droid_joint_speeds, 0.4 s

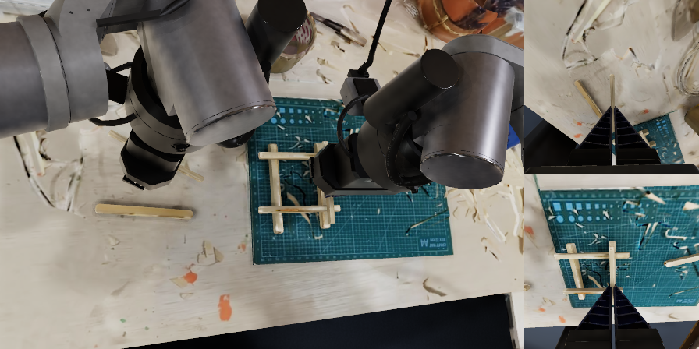R joints -53 -41 63 -107 -58 87 -20, 276 -116 36, 0 0 -100, 4 -100 0, 5. L joints -56 47 -63 -107 64 83 -45, 307 112 61, 0 -1 -100, 90 -43 0, 6. Camera 142 212 703, 21 -32 -92, -3 -94 33

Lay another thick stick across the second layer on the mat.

[-0.05, -0.06, -0.06, -0.12, -0.09, 0.10, 0.06, 0.81, -0.14, -0.10, -0.11, 0.04, 0.03, 0.01, 0.54, 1.00]
